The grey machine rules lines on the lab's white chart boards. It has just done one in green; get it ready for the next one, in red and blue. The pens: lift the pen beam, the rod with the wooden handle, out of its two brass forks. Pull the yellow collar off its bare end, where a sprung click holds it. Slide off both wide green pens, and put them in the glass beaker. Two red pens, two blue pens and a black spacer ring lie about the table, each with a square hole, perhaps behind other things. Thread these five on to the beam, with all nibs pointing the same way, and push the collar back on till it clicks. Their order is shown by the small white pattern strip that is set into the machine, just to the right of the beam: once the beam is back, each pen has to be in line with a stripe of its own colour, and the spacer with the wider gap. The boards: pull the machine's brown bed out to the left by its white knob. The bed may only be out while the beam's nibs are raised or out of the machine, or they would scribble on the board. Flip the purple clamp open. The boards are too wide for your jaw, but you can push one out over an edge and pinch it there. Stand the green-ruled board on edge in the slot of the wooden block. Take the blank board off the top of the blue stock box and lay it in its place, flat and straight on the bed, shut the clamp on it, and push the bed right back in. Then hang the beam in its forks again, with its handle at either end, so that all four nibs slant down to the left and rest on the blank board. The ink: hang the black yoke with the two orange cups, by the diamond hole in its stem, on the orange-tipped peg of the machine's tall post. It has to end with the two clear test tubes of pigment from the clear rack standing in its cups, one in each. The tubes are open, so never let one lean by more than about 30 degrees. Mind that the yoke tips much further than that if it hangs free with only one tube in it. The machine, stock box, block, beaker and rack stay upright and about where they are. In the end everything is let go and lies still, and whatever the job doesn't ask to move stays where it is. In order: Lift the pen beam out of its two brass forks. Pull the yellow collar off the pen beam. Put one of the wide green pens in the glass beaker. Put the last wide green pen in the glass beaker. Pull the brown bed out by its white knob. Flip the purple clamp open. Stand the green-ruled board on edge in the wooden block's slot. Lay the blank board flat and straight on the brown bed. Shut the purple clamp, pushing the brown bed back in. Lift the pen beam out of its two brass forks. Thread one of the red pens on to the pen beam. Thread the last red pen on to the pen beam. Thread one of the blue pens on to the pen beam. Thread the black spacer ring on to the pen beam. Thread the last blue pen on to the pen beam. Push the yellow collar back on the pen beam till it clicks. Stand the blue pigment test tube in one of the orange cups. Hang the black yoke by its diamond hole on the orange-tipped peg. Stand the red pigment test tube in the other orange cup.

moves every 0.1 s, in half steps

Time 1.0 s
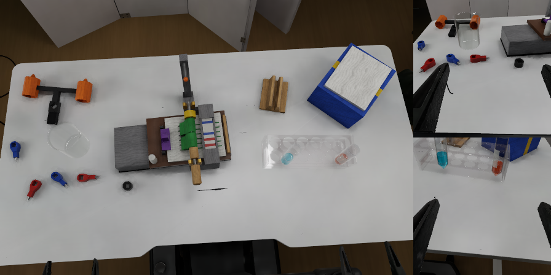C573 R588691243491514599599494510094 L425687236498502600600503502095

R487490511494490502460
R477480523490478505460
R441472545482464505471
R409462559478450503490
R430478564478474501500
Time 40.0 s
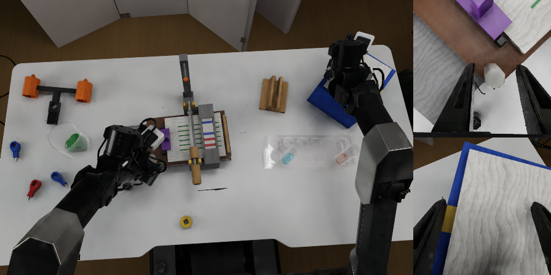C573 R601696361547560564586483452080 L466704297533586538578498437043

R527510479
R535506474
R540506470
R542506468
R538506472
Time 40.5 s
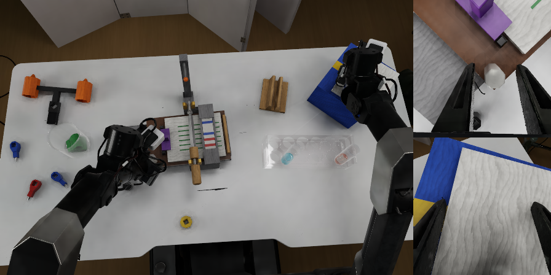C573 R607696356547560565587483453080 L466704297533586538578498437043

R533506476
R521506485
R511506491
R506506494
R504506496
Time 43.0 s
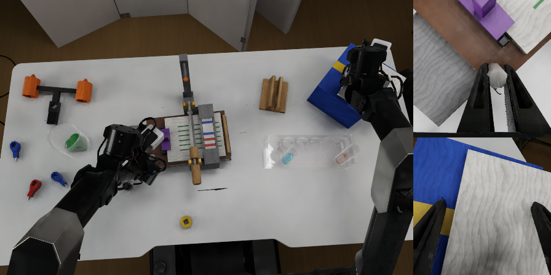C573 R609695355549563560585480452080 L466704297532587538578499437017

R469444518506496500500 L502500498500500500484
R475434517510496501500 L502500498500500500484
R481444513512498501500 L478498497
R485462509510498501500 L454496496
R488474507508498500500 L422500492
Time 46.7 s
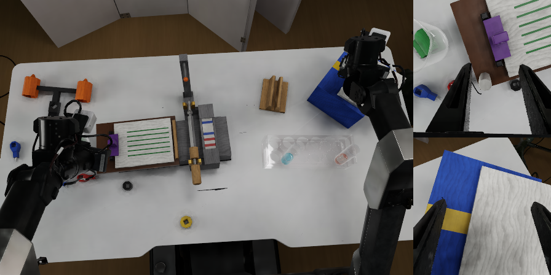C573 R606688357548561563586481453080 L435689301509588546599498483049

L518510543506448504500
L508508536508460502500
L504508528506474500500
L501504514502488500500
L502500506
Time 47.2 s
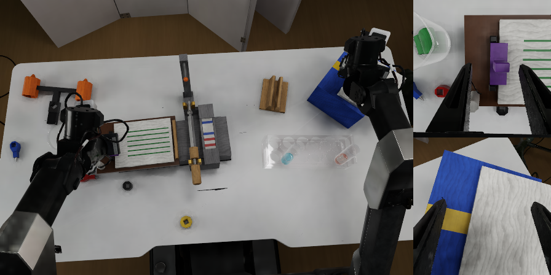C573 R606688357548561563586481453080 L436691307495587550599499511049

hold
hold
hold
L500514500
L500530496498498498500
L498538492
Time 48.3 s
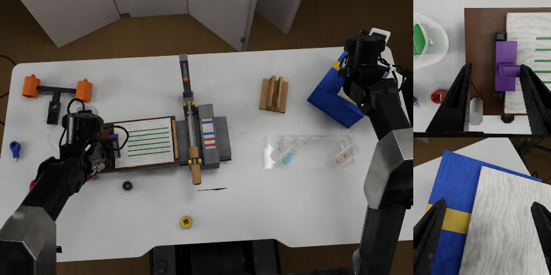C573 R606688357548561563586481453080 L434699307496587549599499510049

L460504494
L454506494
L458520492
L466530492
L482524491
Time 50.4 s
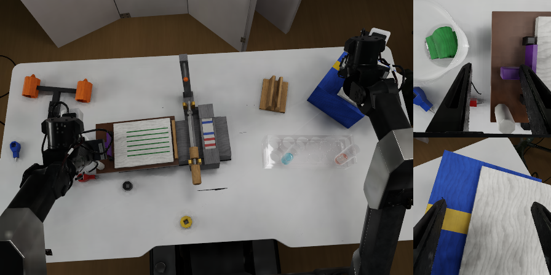C573 R606688357548561563586481453080 L425700307496585552599498511049

L488492491496500500531
L480472491496500500531
L490456495496502500518
L504444508502506498500
L525448521506518494500
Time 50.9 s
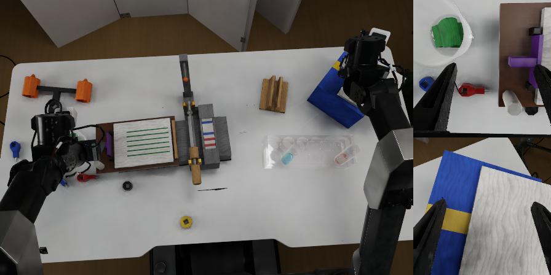C573 R606688357548561563586481453080 L424695305498589546600499507079

L537462522502528492500
L553468529503542488500
L564468536505552486500
L562472539509556484500
L560476543511560483500
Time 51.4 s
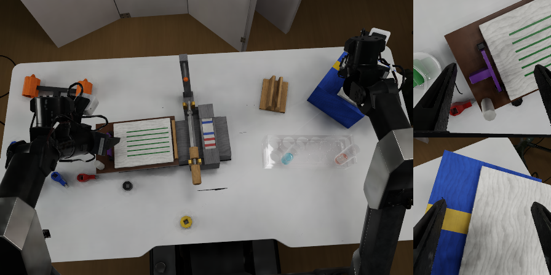C573 R606688357548561563586481453080 L436691310524588542595489469079

L552490539511560483500
L544498536513560483500
L542508530513560483500
L545512528513560481500
L551516521513558479500
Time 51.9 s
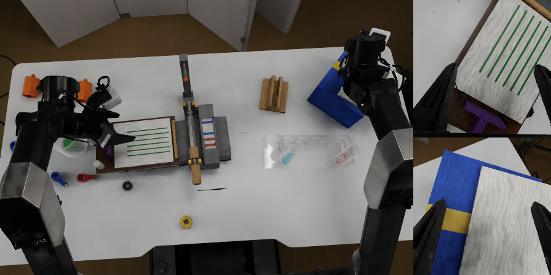C573 R606688357548561563586481453080 L450694316560577522554481418079

L555518517515554477500
L545512512515538483500
L538506510513526487500
L522496505508514492500
L510488507506504496500
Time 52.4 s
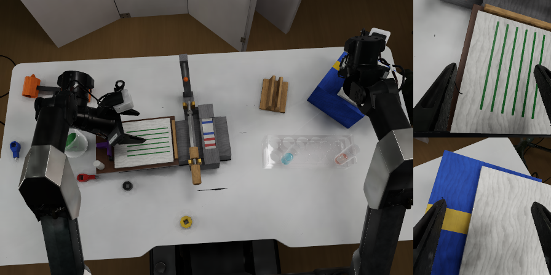C573 R606688357548561563586481453080 L457698317572568509529481406079

L504486506506500498500
L504486504506500498500
L504486504
L504486504506502498500
L504488504
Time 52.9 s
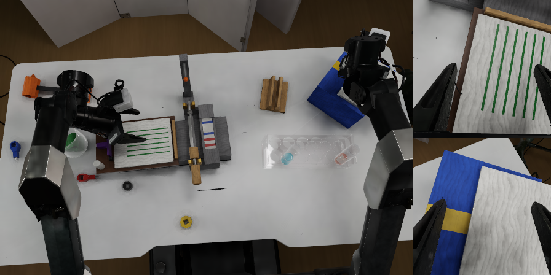C573 R606688357548561563586481453080 L458698317573568509529482406079

L502492502
L502496500
hold
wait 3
L508512494500498502500
L515524489
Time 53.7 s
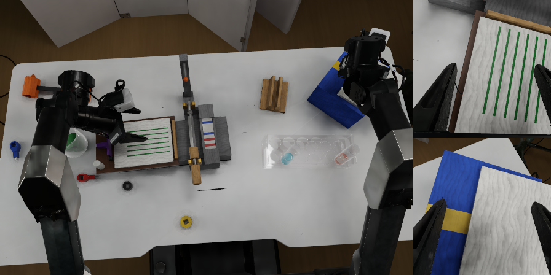C573 R606688357548561563586481453080 L459698317573567511529483406079

L517528485496500502500
L511528489
L504528496
L500526496
L498514498
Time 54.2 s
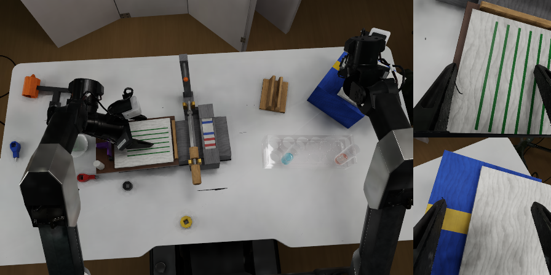C573 R606688357548561563586481453080 L461705316573567510529482406079

L498504498
L498504494
L499508490
L501508480
L501508474
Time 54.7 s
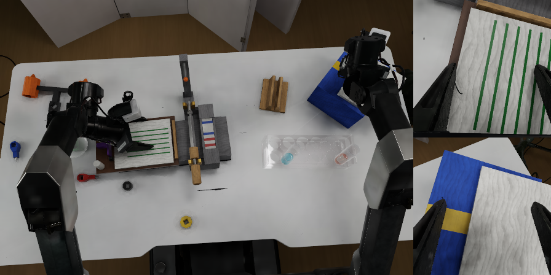C573 R606688357548561563586481453080 L461705314573567511529484406079

L502506462
L502506456
L503506454
L504504456
L502504472
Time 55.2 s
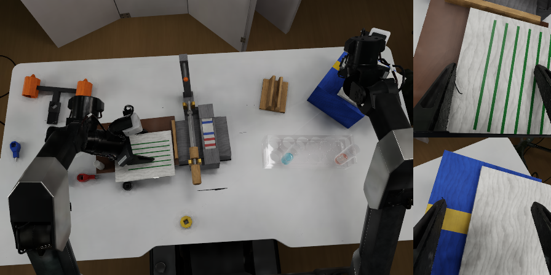C573 R606688357548561563586481453080 L462705305573567511529484406080

L501504486
L498504496
L498504498
L498504498
L498504498
L498504498
L498504498
L498504498
L500504498
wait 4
R478498491502504502460 L495494514
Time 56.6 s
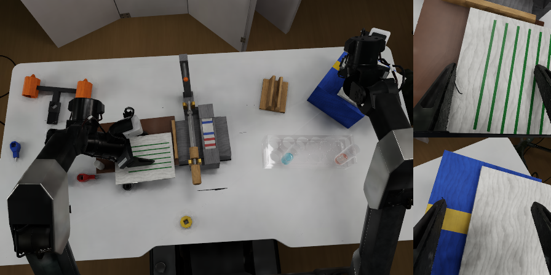C573 R605688357548561563586481452073 L462705304573568510529483406080

R459496482504508504460 L492484530
R416492465508508504475 L494472536
R390492454510510507494 L496458536504500496500
R367490447514504507500 L486440529502488498500
R361488446520502507500 L477428527500476502500
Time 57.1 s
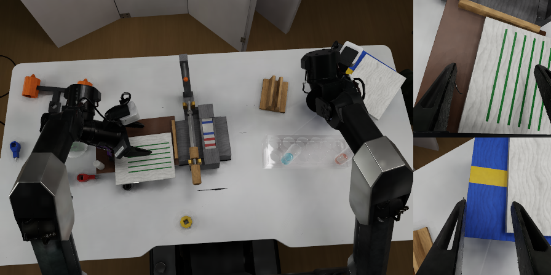C573 R583686348551557564581493442041 L460699309571570509535476410080

R361488444523496511500 L459426520496460506500
R359490444525492513500 L447422517494448508500
R363490440527488517500 L441422511494444506500
R361490440529484522500 L442426507494442502500
R365490435529482526500 L444432501494440502500
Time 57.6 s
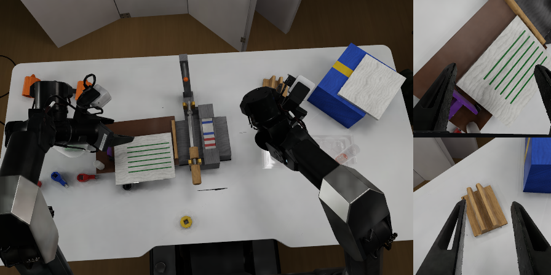C573 R552683336539548579583518447041 L448687311558577527572468438080

R368488431529480528500 L444434497496440502500
R372488423526480533500 L448436493498442502500
R374486419524482535500 L448438491498442502500
R378486415524482539500 L451444489500444500500
R379486413524480543500 L451448489502446498500
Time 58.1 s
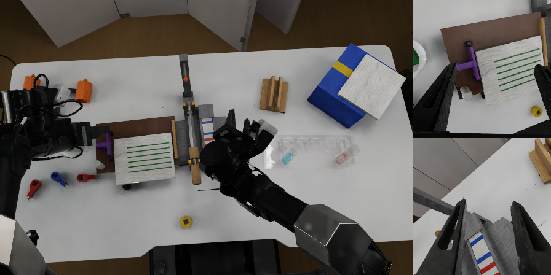C573 R520679318514534593577555468041 L434676309534583545594467490080

R383494407520482545500 L462458492504460498500
R383500405516482545500 L474464495508474498500
R385510404513482547500 L488476499508488498500
R387518402511482551500 L496482502506496498500
R393546404507484548500 L500484504506500498500
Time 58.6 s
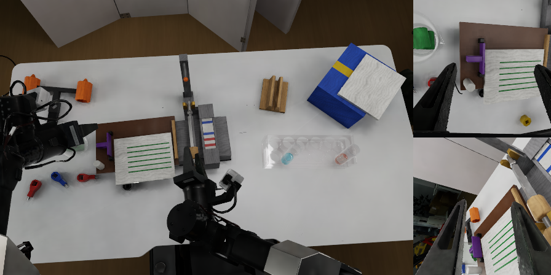C573 R489678293485518597542590490041 L428672307523583551593466512080

R397562408505484550500 L500484504506502500500
R414590419504486544500 L500484506506502500500
R430610430502488538500 L500484506506502498500
R457606450501490526500 L500490504
R476592465499492518500 L500494502
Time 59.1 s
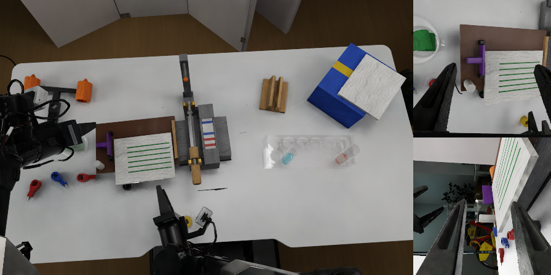C573 R471699277470507595507600495041 L428671307523582552593466511080

R489564485499496512500 L502496500
R492542502501498510500 L502496500
R493524518
R492514528
R497508524
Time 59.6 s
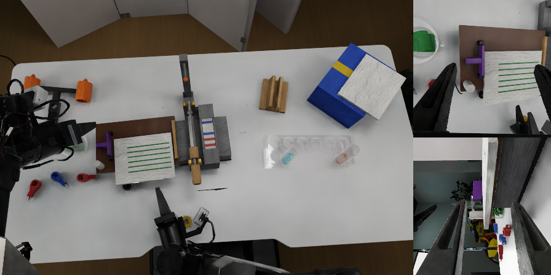C573 R469705278469504595500600495041 L428671307524582552593466511080

R501504512
R500502504
hold
hold
R500504502
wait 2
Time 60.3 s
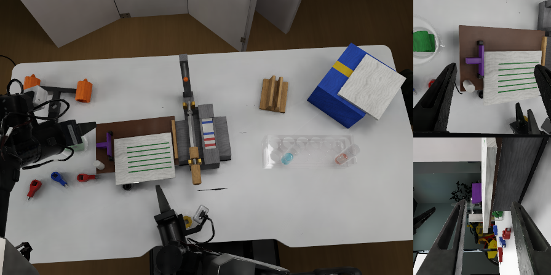C573 R468706279469504595500600495041 L428671307524582552593466511080

hold
hold
R495500516
R490502532500500498500
R492502542
R492502542
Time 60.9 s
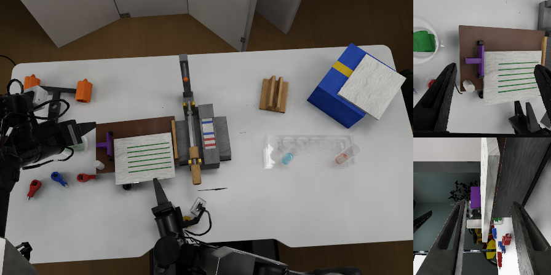C573 R466706284468505595501600495041 L428671307524582552593466511080

R490502538
R492502534
R497502520
R500500508
hold
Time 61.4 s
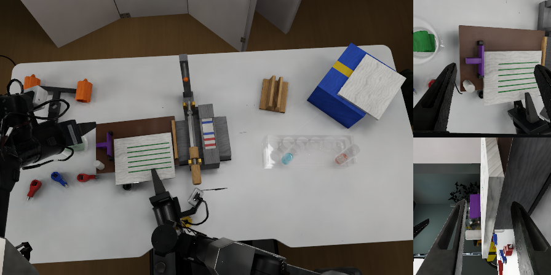C573 R465706290469505595501600496041 L428671307524582552593466511080

hold
hold
R500500500500500500460
R500500500500500500460
R500500500500500500475
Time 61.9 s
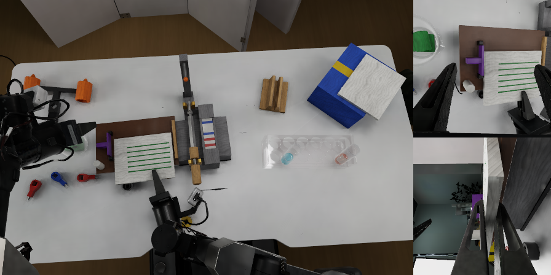C573 R465705290469504595500600496008 L428671307524582552593466511080

R500504498500500498493
R502506498500500498494
R502506500500500498494
R502506500
R500506500
R500506500
R500504500
R500488500
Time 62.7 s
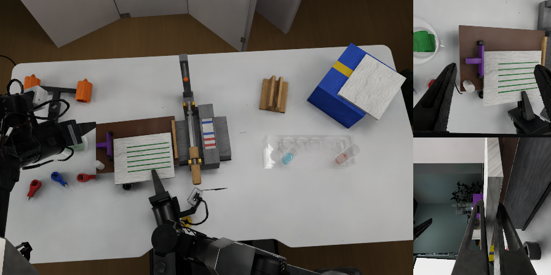C573 R465705290469504595500600496008 L428671307524582552593466511080

R500470500
R504444500
R504420502500502502494
R526410505505510490493
R548400509509516482493
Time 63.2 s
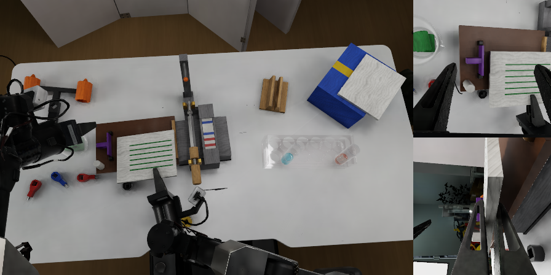C573 R468697290473508596514599495008 L428671307524582552593466511080

R579394514510524470494
R601392520510528460493
R615394530508526458493
R620400539504524458494
R623412553502522458494
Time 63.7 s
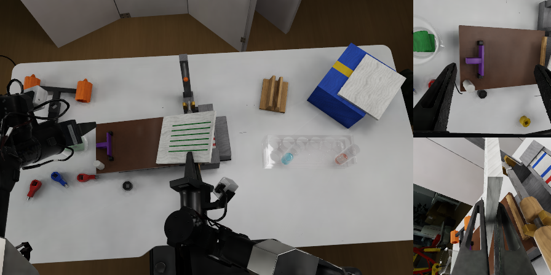C573 R494679296497510599556583493008 L428671307524582552593466511080

R621422563502518460493
R620436575498512460493
R618446583496510460493
R617454589494506456493
R613462592493502452493
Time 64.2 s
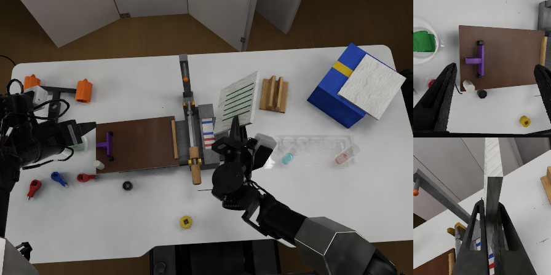C573 R521671316508515598588546485008 L428671307524582552593466511080

R611478596491502449494
R605492596489500449494
R597508589486502459494
R592518581486504467494
R571520562489504479494
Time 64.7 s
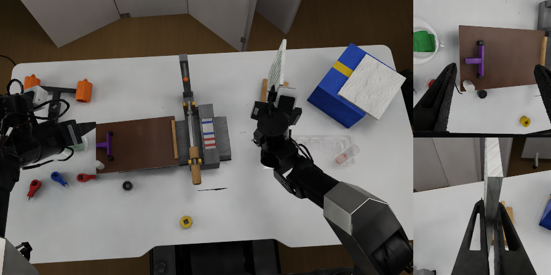C573 R544677336515527595599503483008 L428671307524582552593466511080

R556516545495506490494
R531516526
R513514513506502502494
R504504506506500504494
R502490504506500504494
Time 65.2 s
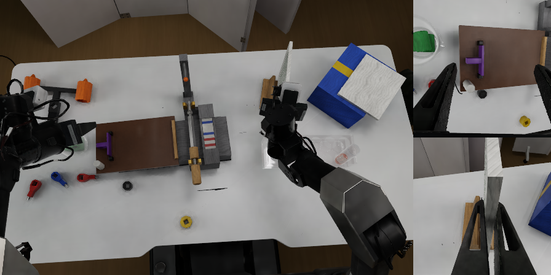C573 R550686341518530594598497482008 L428671307524582552593466511080

R500476504508500504494
R500476502508500504493
R500476502506500504494
R500474502506500504493
R500476504506500504493
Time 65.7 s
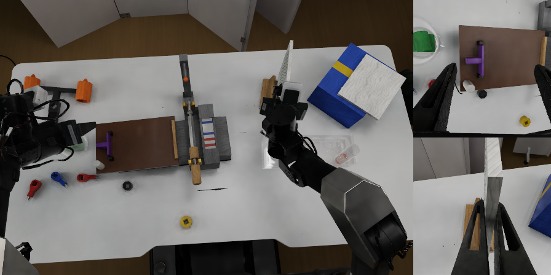C573 R550685341518529594598498482008 L428671307524582552593466511080

R500484502
R500492500
hold
hold
hold
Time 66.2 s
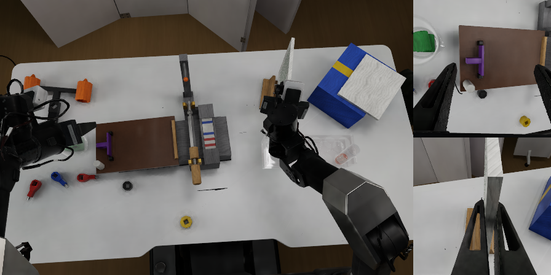C573 R550683341518528594598499482008 L428671307524582552593466511080

hold
R496508502
R490516503498502504493
R492516502
R494510500
R498520500
R498528498
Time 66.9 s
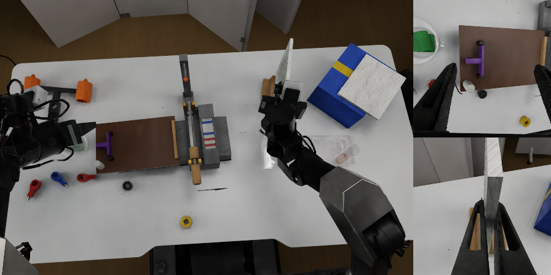C573 R549685342518528594598502481008 L428671307524582552593466511080

R500536498
R500540498
R500542498
R498544498
R498532498
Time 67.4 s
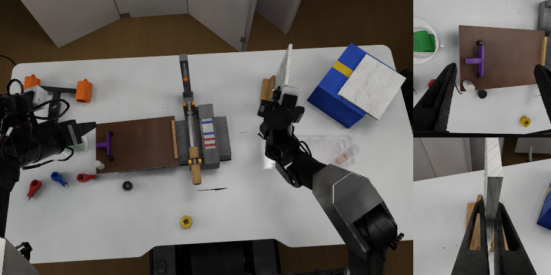C573 R550692342519528594598502480008 L428671307524582552593466511080

R496520498
R496510498
R496506498
R498506498
R496506498
R498504498
R498504500
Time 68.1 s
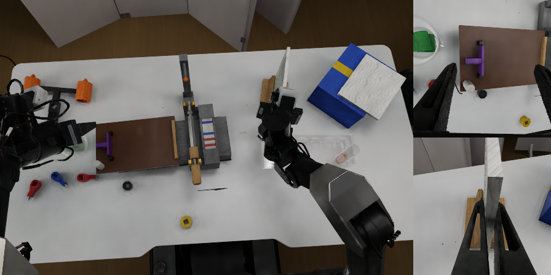C573 R549694341518528594598501481008 L428671307524582552593466511080

hold
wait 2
R500502500500500500523
R500500500500500500523
R500500500500500498517
hold
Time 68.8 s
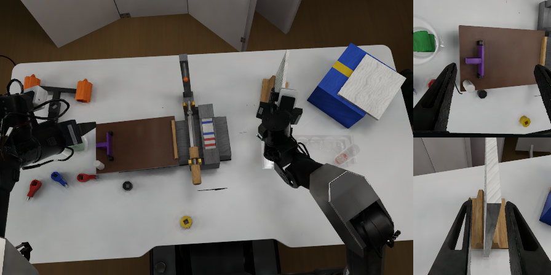C573 R549693341518528594598501481030 L428671307524582552593466511080

hold
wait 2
R497490480
R494482460
R497470446498498502500
R503462442496496506500
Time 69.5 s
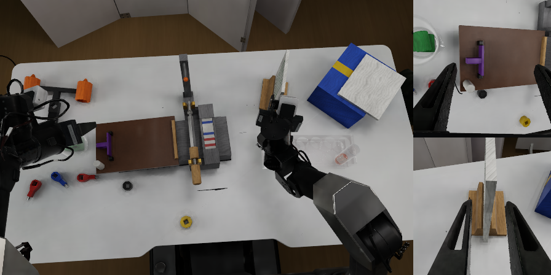C573 R548691334517530594598501482030 L428671307524582552593466511080

R533454452489494509500
R556450461485492513500
R588444471483494527500
R604446474482492537500
R614448500492492546500
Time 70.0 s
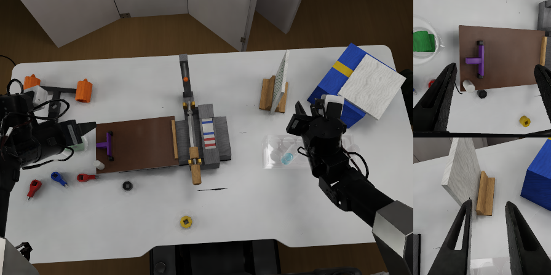C573 R562679326497545590597522492030 L428671307524582552593466511080

R615452526499492552500
R628464547505494550500
R639470558509496549500
R652480548510500545500
R656488535506500540500
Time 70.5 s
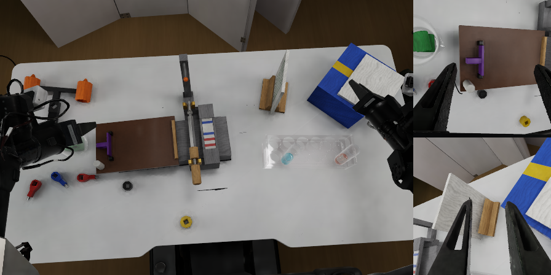C573 R588671335471534590580559503030 L428671307524582552593466511080

R654504512496500546500
R652514498485498549500
R637540493477494553500
R622556495473490557500
R604582498475486557500
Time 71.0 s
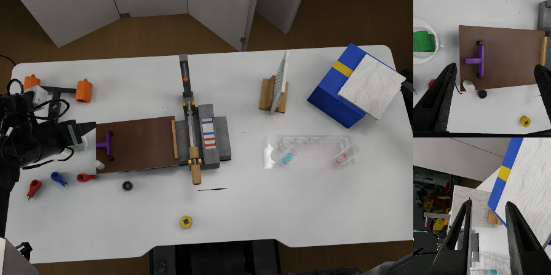C573 R620677334446525581541591499030 L428671307524582552593466511080

R598594503479484553500
R576586502488488541500
R560570503494492532500
R538548502497494522500
R528536506499496516500
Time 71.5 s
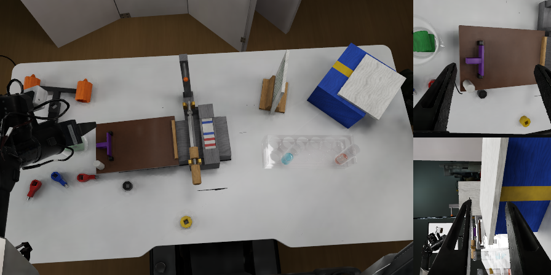C573 R634693335433513573513599494030 L428671307524582552593466511080

R505526514499496512500
R489522521500498506500
R487514515
R490508505
hold
